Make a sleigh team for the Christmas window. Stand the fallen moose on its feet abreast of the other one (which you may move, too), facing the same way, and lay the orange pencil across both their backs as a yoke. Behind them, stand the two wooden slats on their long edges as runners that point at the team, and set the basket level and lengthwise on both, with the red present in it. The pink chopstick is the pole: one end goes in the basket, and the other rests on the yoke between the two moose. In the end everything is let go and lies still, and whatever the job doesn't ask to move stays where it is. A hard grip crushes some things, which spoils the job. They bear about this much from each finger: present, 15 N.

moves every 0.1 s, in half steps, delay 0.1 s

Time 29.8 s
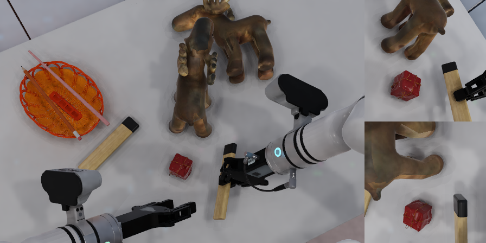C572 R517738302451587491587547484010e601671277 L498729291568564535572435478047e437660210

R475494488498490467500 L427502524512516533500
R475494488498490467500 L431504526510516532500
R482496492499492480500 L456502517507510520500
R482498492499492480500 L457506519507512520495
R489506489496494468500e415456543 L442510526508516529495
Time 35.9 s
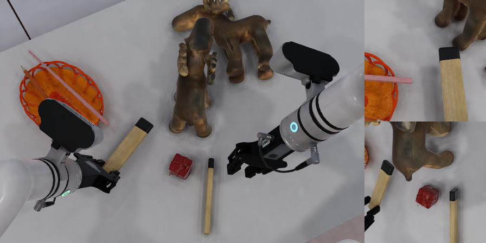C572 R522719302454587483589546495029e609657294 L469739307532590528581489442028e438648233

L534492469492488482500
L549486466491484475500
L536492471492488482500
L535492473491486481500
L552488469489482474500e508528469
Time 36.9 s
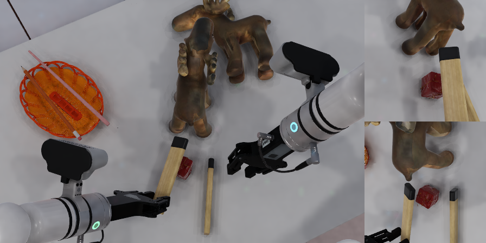C572 R522719302454587483589546495029e609657294 L492733293559576526580448469028e438658220

L563492474485482468500
L559492477485484468500
L536496487491490479500
L531498489493492484500
L532496490492492482500
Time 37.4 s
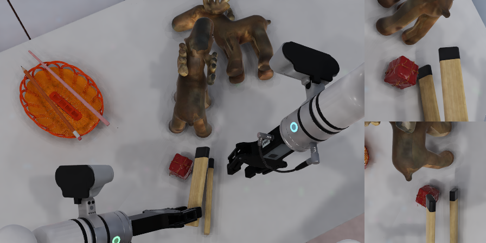C572 R522719302454587483589546495029e609657294 L505732288573563527568428486028e443664215

L532498490491492481500
L525498493493494486500
L522496494496496490500
L518496494496496490500
L516498493496496490500
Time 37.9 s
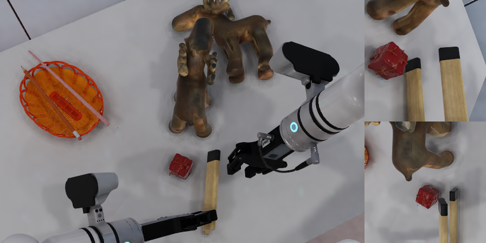C572 R522719302454587483589546495029e609657294 L512731286579554528558419494028e447667213

L513500495497496492500
L515498495497496492500
L513498495497496492500
L510498496497498492500
L505500498
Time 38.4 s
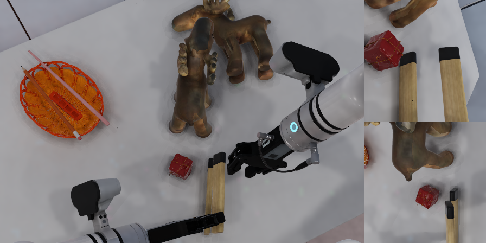C572 R522719302454587483589546495029e609657294 L514731285582550529552415499028e449668212

hold
hold
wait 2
R490516498502500496500
R480532496501500492500
R474536494
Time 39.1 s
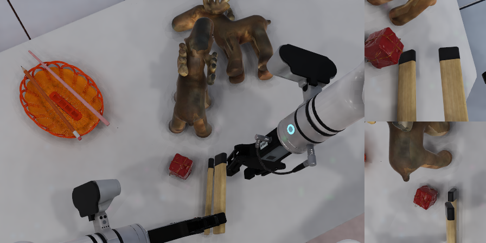C572 R521722301456588484590544495029e607658294 L515731285582549529552414499028e449668212

R476530496
R484524498
R487518499
R490518498
R490516498
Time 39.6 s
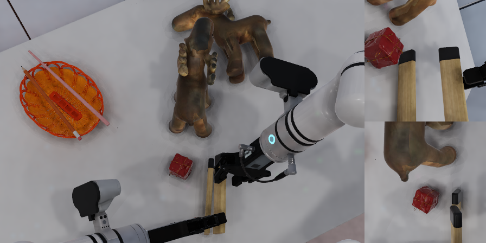C572 R517729300457589484590543495029e602661294 L515731285582549529552414499028e449668212

R492514499
R494512500
R496508500
R496508500
R496510500
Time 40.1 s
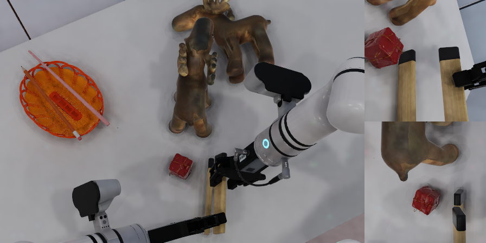C572 R515731300457589484590543495029e601662293 L515731285582549529552414499028e449668212

R496510500
R497506501503500499494
R499502502503500499494
R499500502500500500488
R499500502500500500488
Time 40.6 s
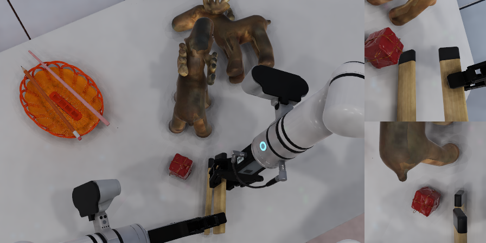C572 R515732299457589484590543495022e600663293 L515731285582549529552414499028e449668212

R499500502500500500489
R499500502500500500492
R499500502500500500494
R501500503500500500495
R501500503500500500495
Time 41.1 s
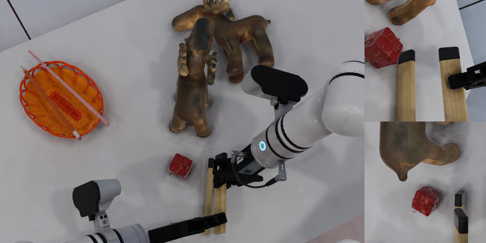C572 R515732299457589484590543495010e600663293 L515731285582549529551414499028e449668212

R502500501500500500495e499506493
R502500501500500500504e499506493
hold
hold
hold
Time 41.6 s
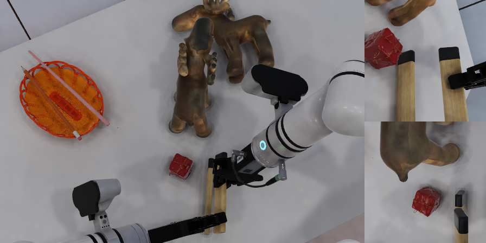C572 R515732300457589484590543495010e600663292 L515731285582549529551414499028e449668212

L501502498499500502514
L501500498499500502514
L500500500500500500510
hold
hold
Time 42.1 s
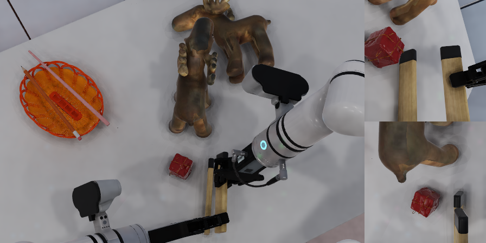C572 R515733300457589484590543495010e600663292 L515731285582550529552415499041e449668212

L502496501
hold
L489492495
L475484492
L458480487
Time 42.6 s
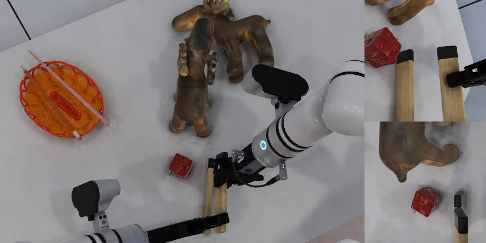C572 R515732300457589484590543495010e600663292 L514730284582549529552414498042e448668212

L449478483
R506506500499502487500 L459482485
R514512502498502473500 L470488490
R516514502500498468500 L485494494
R518514503501498466500 L493500497
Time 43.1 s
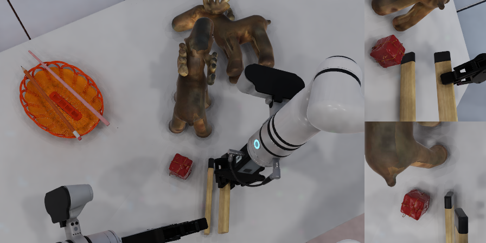C572 R518734300468593483595531493010e594662295 L505725281582549529552414499042e443665208

R516516502501500466500
R514518503499500465500
R508526501500498474500
R500530500501498483500
R503528499500500489500
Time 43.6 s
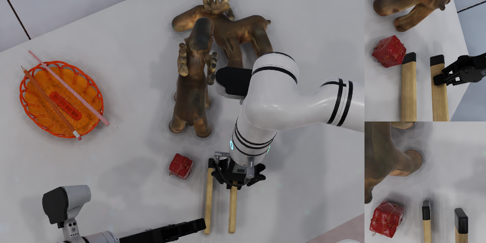C572 R522740300495598482600503492010e578658301 L505725281582549529552415499042e443665208

R497520501
R499520502
R499518502
R500516500
R500514500
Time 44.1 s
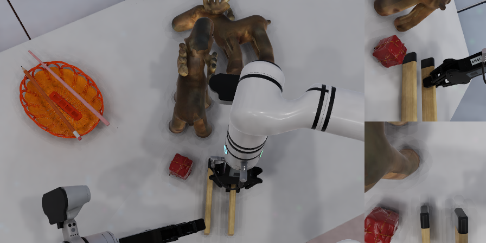C572 R522745300498598482600500492010e574658299 L505725281582549529552415499042e443665208

R501514503
R501514503
R501512503
R502506501501500498520
R502502501501500498520
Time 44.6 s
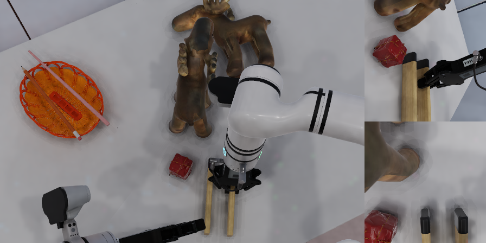C572 R522748300498598482600500492012e574659299 L505725281582549529552415499042e443665208

R501502503502498501514
hold
hold
R500500504
hold
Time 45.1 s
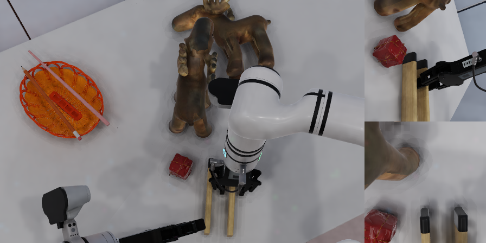C572 R522748300498598483600500493029e574659299 L505725281582549529552415499042e442664208

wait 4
R501478503 L499484513502502512505
R501456507 L501470524503506523505
R505432524504500502500 L496456535509508532508
R509420536507498503500 L493452538507510535506
R517438553513496505500 L492454536507510531508
R524460562517496507500 L493460532506510526506
